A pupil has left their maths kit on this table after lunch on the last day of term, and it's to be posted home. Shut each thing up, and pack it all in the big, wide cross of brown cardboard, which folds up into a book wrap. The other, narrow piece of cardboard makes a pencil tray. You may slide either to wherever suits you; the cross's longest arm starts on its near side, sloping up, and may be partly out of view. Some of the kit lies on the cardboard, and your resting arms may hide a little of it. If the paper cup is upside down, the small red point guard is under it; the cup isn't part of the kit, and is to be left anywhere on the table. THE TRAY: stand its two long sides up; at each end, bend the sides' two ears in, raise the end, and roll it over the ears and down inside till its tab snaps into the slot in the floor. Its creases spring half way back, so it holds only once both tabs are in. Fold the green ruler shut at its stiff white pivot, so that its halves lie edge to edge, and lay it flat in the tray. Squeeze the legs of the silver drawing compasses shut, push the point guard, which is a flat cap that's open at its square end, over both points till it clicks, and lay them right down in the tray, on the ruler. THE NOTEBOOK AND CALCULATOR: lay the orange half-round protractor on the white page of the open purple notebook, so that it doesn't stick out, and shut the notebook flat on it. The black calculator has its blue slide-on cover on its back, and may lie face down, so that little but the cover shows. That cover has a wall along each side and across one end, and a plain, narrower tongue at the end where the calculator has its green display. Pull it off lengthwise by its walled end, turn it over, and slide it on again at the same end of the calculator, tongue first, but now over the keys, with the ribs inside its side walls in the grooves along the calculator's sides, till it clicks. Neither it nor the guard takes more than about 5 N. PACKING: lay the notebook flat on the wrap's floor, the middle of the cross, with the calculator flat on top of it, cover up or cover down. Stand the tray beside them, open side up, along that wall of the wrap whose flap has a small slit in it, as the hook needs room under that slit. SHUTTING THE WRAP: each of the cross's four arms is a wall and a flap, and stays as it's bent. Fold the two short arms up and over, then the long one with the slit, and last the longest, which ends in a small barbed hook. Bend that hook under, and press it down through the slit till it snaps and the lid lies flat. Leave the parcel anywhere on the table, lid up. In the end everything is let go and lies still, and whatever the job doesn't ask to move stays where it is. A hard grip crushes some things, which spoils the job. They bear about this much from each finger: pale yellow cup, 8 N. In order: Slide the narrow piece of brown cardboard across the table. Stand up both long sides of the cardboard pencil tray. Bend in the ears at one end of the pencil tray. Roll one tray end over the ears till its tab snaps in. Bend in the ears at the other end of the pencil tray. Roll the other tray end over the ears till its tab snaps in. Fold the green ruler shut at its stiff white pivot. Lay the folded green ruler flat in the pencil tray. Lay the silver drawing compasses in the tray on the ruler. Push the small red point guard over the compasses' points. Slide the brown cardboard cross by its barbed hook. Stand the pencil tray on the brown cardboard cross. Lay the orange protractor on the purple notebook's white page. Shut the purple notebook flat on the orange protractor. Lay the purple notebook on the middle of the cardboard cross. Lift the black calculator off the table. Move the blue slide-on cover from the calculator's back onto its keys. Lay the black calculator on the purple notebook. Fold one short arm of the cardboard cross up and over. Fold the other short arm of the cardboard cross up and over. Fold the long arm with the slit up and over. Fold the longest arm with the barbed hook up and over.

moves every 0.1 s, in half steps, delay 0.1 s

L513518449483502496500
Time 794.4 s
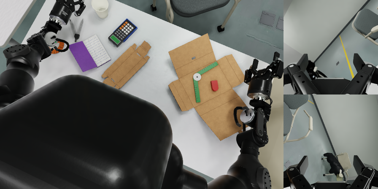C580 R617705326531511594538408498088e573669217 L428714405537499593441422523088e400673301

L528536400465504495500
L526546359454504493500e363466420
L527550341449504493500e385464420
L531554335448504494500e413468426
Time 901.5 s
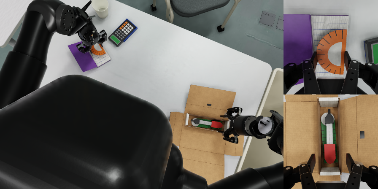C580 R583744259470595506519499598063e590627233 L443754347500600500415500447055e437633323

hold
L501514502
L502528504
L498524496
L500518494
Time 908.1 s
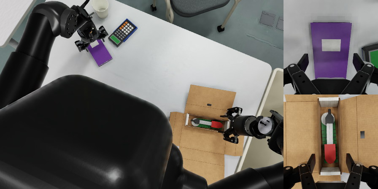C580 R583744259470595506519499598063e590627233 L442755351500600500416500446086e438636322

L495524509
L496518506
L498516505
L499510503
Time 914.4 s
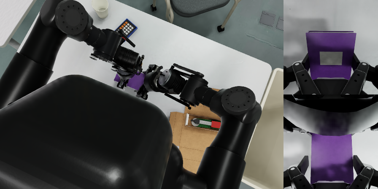C580 R495736302459590517539500592082e559640264 L483738307499600500462499408077e450625318

R502500499500500500483
R499500498500500500486
R499500498500500500486
R500500500500500500486
R499500498
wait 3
L498498501500500500514
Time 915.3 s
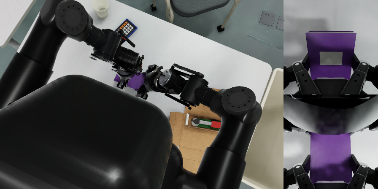C580 R495736302459590518539500592076e559640264 L483738307499600500462499408077e450625318

L498498501500500500511
L500500500500500500509
hold
hold
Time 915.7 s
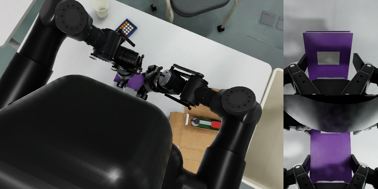C580 R495736302459590517539500592076e559640264 L483737308499600500462500407086e449624318

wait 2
L494480500
L488460503
R542506470500498500490 L472458520
R581512438500494500490 L457466533
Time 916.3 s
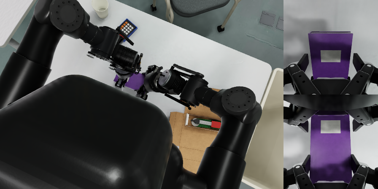C580 R496736301459589517538500592076e561639263 L481733308499600499461499408086e447621319

R608516427499494498490 L458492561508464492500e426498526
R606512428499494498490 L468512580514428486500e415528531
R605512424497494499490 L463530587510416483500
R602512423498496501490e567486431 L466536590507416480500
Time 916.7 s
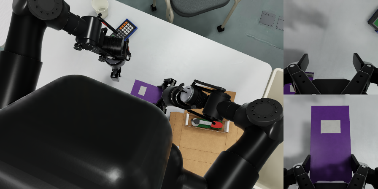C580 R517740284458590514531500595076e576635252 L474733323507599508500508400086e433622323

R603514425500496500490e561488427 L466538594506416478500
R604514422499496498490 L466538594504416474500
R604514422497496499490 L463540593502418473500
R602512423498494501490 L461544594499418472500
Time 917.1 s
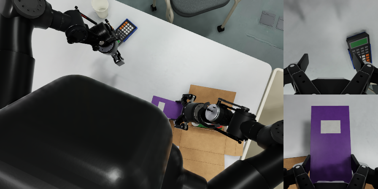C580 R537742269457589512526500597076e586632239 L470740342519596519558505419086e421632325

R607514423499496498490 L462556591498452486500
R605514424499496498490 L461568588497486499500
R603514420499494498490 L481542549
R603514420499494498490e517500441 L495516509
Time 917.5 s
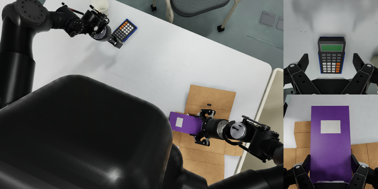C580 R555744256456589510521500598076e591630230 L464749358521595523574500433086e418640324

R600514424499496498490e512508445 L502502495
R597516427499496498490
R561522453
R528530478
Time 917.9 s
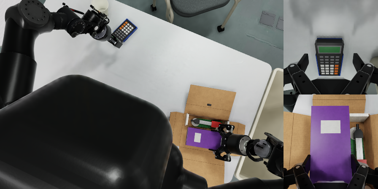C580 R575748240457590508517500599076e593632221 L464750359521595523574500433086e419642324

R502534495
R497536499
R494536502
R494538500
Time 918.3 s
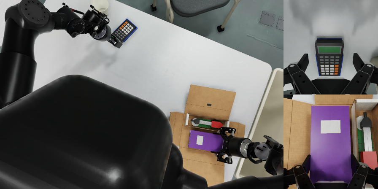C580 R576754240457590507517500599076e591637222 L464750359520595522574500433086e419642324

R496530500
R496520500
R497510503
R497504503
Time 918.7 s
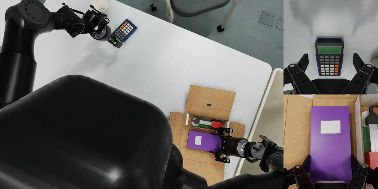C580 R576760239457590507516500599076e589643223 L464750359520595522574500433086e419642324

R497500503500502500514
R497500503500502500508
R499500503500500500505
hold
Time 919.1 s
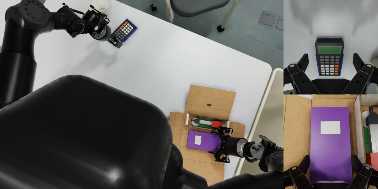C580 R575760240457590507517500599083e589643224 L464750359520595522574500433086e419642324

hold
hold
R500478500
R500454500
R506444498
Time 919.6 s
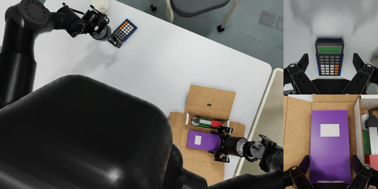C580 R575757240456590507517500599083e590641223 L464750359521595522574500433086e419642324

R507444497
R507468495
R507490497
R502500495
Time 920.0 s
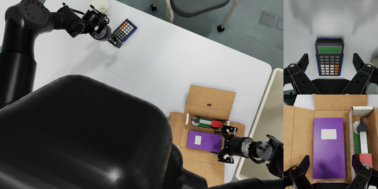C580 R575749241457590508517500599083e593632221 L464750359521595522574500433086e419642324

R501500493
R501500493
R504500494
R503500497
hold
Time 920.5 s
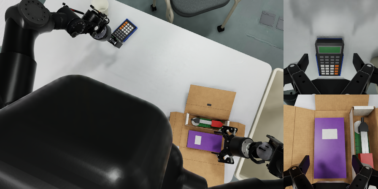C580 R575748240457590507517500599083e593632221 L464750359520595522574500433086e419642323

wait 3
L503518501
L503532503
L506536498
L506528498
L506522498
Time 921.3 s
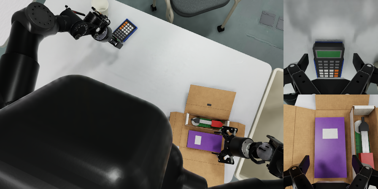C580 R575748240457590507517500599083e593632221 L464755359520595522574500433086e421646323

L504520498
L504514498
L502512499
L502512499
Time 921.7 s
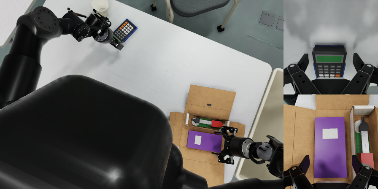C580 R575748240457590507517500599083e593632221 L464758359520595522574500433086e423649322

L502514499
L502516499
L501510497
L501504497
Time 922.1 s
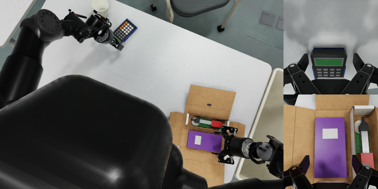C580 R575748240457590507517500599083e593632221 L464761359520595522574500433086e424651321

L502502499502502499480
L502502499502502499480
L501502497500500500487
hold
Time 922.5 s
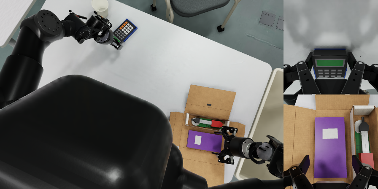C580 R575748240457590507517500599083e593632221 L465761359521595523574500432067e424651321

hold
hold
hold
L501500502500500500482
L501500502500500500482
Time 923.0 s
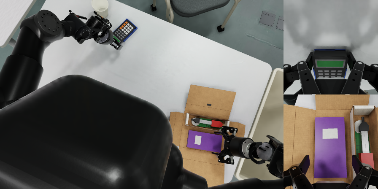C580 R575748240457590507517500599083e593632221 L465761359520595523574500433065e424651321

L502500499500500500485
L502500499500500500485
L502500499500500500485
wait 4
R466472533508504508500 L500474500
R434442564512506514500 L500450500
R420428583516508517500 L502434504
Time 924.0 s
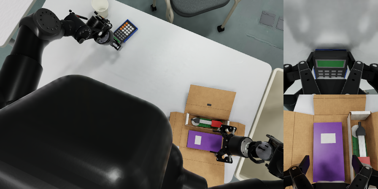C580 R569743245453587511519498598083e593629220 L465757358520595522574500432065e422647322

R421428585518508516500 L503432501
R420428583516508517500 L524434468500532489490
R420428583516508517500 L542434444498564479490
R421428581516506517500 L545438427500572474490
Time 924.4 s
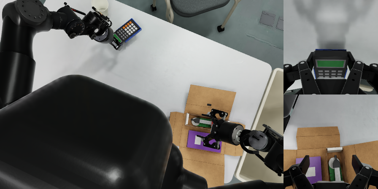C580 R555731260445580522526491596083e594624220 L469746352529594517561496421065e418638324

R419428581516506517500 L551436425506570472490
R417428582516506517500e500500504 L553438415510570468490
R415428581516506517500e498506512 L554438417515568463490
R415432577514506518500 L551442414519564462490
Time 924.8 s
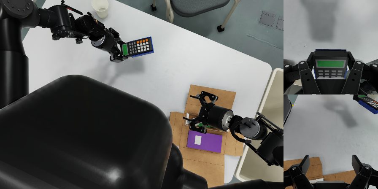C580 R537714279437569535534483593083e593622222 L482732332556583497503494400065e412630324

R415430577514504518500 L553440413522562458490
R413428577515504520500 L554440411527558454490
R413428577515504520500 L553442413530554453490
R445458545509502511500 L528470447515530474490
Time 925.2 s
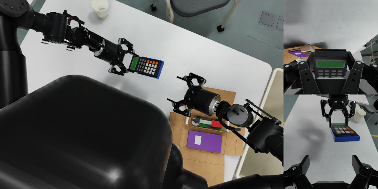C580 R521700295430556545541479589083e592623227 L494720314576562482462520410065e411628324

R477486512 L506494484502508495490
R496498500
R496498500
hold
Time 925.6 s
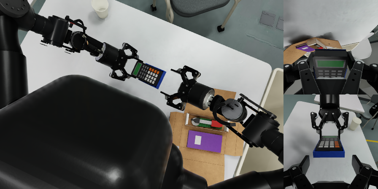C580 R518699296429554546541479589083e591624230 L495719311577561480459522411065e411629324

hold
R486508508
R476516516
R474520515
R478516514
R482514510
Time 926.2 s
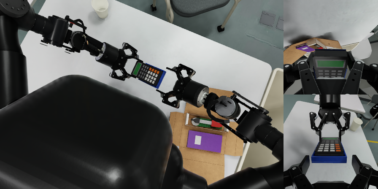C580 R513702299429554546541479589083e589627234 L495719311577561480459522411065e411629324

R490508506
R492506506
R492506508
R492508506
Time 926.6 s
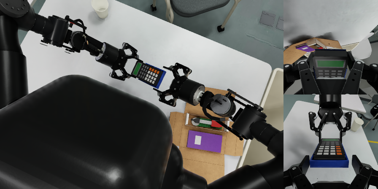C580 R511703301429554545541479589083e588628237 L495719311577561480459522411065e411629324

R492508506
R492506508
R490506508
R495504504
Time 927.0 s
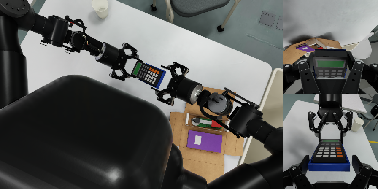C580 R510704302429554546541479589083e587630238 L495719311577561480459522411065e411629324

hold
hold
R501500502500500500477
R501500502500500500477
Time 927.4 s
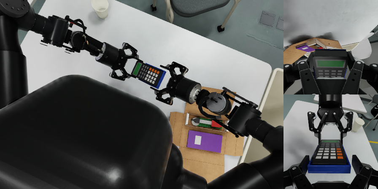C580 R509705302429554545541479589075e587630239 L495719311577561480459522411065e411629324

R501500502500500500485
R501500502500500500489
R501500502500500500489
R501500502500500500489
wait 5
R504498498 L497500499
R506496498 L496502500
R509494496 L494504502
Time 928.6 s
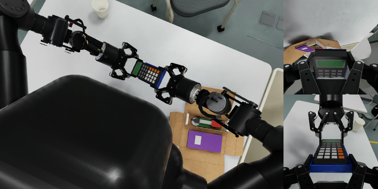C580 R509705302429554545540479589071e587630238 L495719312577560480460522411065e411629324

R511492495 L491506504
R527482487 L478518514
R543470478 L464530523
R552466474 L454540530
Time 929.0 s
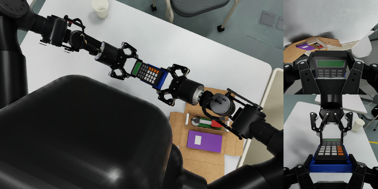C580 R513701299428554544540480589071e589626234 L492721313577560479459522412065e409630324

R550464475 L460534528
R549464473 L461532525
R551464472 L459532526e475526491
R529480481532476478490 L474520522e475522493
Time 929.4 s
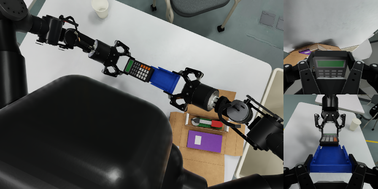C580 R523694293429554545540479589071e592620226 L485726317577560478458522412065e407633323

R510494494563452459490 L486510514
R496498495570444456490 L497504508
R498498494570444456490 L498502510
R498498494572444455490e504512488 L498502510
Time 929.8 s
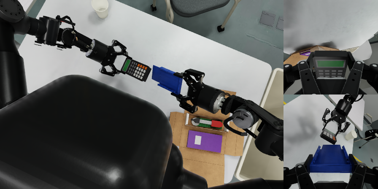C580 R524693293429554545491430571071e593619223 L484727317577560479458521412065e405635323

R499498498572444455490e503516486 L498502510
R498500496570446456490 L499502507
R499500498572446455490 L500500504
R499498498572444455490 Le490508496
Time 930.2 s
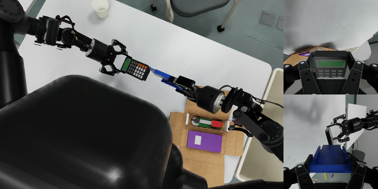C580 R524692293429554545449416520071e593621221 L484728318577561479459522411065e404635323

R498498496572444455490 Le488508496
R499498498572444455490 L496504500
R497498499571444453490
R497498499571446453490
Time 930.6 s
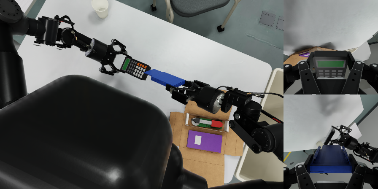C580 R524692293429554545430447453071e593620221 L483728319577561480459522411065e403636322

R495498498572444455490
R496498495572442455490
R497498497572444455490e501504497
R482512510539470475490e497518514
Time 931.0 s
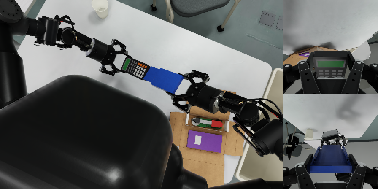C580 R523691293429555544457516411071e593620223 L484728319577561480459522411065e403636322

R467524520508494494490
R457530522
R457530522
R472518512
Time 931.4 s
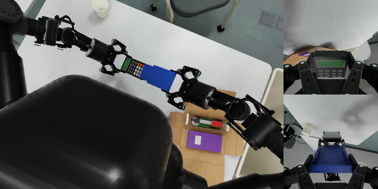C580 R517696297430555545460521411071e592624228 L484728319577561480459522411065e403636322

R487506501
hold
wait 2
R502506499501500502490
R504510498502500504490
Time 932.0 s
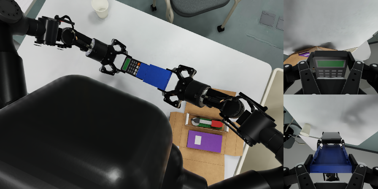C580 R515697298429554545460521411071e591626230 L484728319577561480459522411065e403636322

R507512497500500506490
R507514497
R507516497502498504490
R506514498
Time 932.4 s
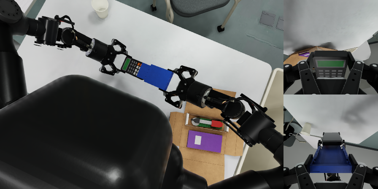C580 R516699298427551545459521411071e591628230 L484728319577561480459522411065e403636322

R507516497500498504490
R505514496
R500514500
R493512503
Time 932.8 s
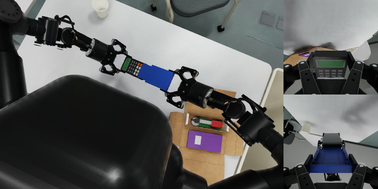C580 R517701298425549545460521411071e590630231 L484728319577561480459522411065e403636322

R489512505
R487512505e493500520
R489512505e491500521
R487508505
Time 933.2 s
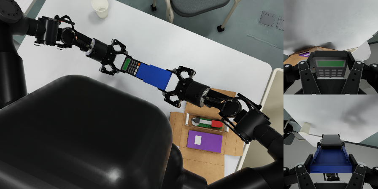C580 R515704300425549545460520411071e589632234 L484728319577561480459522411065e403636322

R489508505
R490508506
R493508503
R493508503
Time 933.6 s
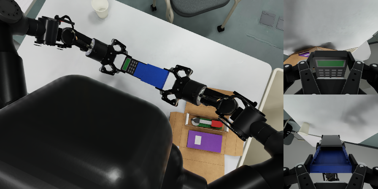C580 R513705301425549545460521411071e588633236 L484728319577561480459522411065e403636322

R492508506
R493506503
R498504501
hold
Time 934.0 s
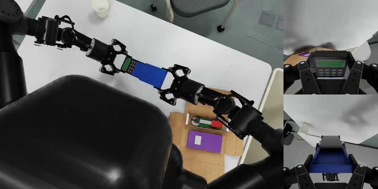C580 R512706301425549545460520411071e587633237 L484728319577561480459522411065e403636322

Re499494507
Re499494507
R496502502 L505496496
R491506504 L510492494
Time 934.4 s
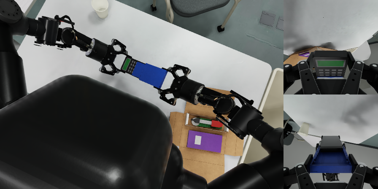C580 R512706302425550544460520411071e587633238 L484728319577561480459522411065e403636322

R490508506 L514488492
R490508506 L517486489
R487506505 L520484485
R487506505 L522482484
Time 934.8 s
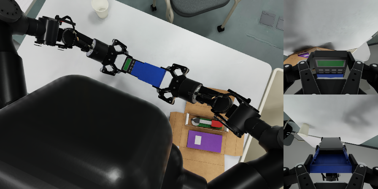C580 R510708303426550545460520411071e586635239 L485727318576562481460522411065e403635322

R484506504 L524482484
R484506504 L524482484
R487506505 L520484485
R489506505 L518486486
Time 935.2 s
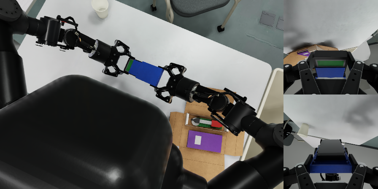C580 R508709304426550545460521411071e585636241 L488724316576562481460522411065e404634323

R492504501 L516488487
R492504501 L513490490
R493504503e492496516 L513490490
R493504503e492496516 L513490490
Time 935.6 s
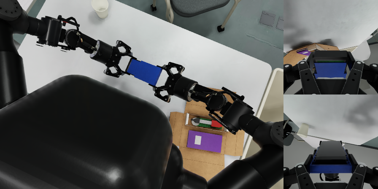C580 R507710305426549545460520411071e584637242 L489723315576561481460522411065e404633323

R493504503 L511492491
R492504501 L512490488
R494506500 L512492488
R496504500 L511494491
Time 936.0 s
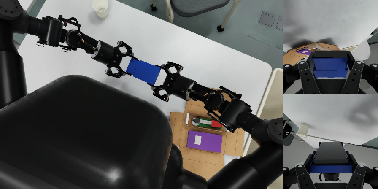C580 R506711306426550545460521411071e583637244 L490723315576562481460522411065e405633323

R496502500 L511492489
R496500500 L511492489
R495500498 L511492489
R495500498 L511490489
R495500498 L511490489
R495500498 L511492489
R495500498 L511492489
R499500498501500502514 L504496494
